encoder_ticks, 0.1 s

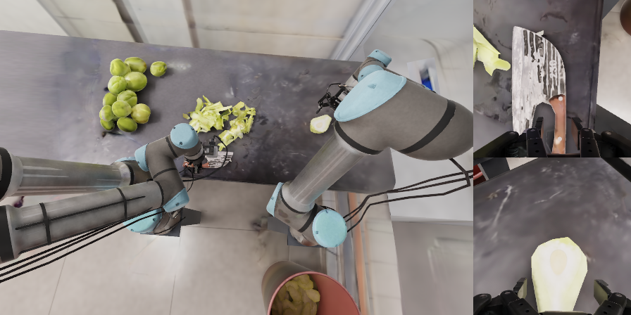R joints 61 -63 98 -97 -85 10, 496 -396 48, -36 31 -88, 65 76 0, 87. L joints 31 -111 154 -133 -90 -152, 235 171 40, 0 0 -100, -100 -5 0, 40. Camera 5 6 896, 30 1 -95, 7 -100 2
2745,1331,3162,943,1085,2166,87,2397,784,3797,539,1024,316,40

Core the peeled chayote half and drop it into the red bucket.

2745,1332,3171,932,1085,2167,87,2409,784,3805,531,1025,331,40
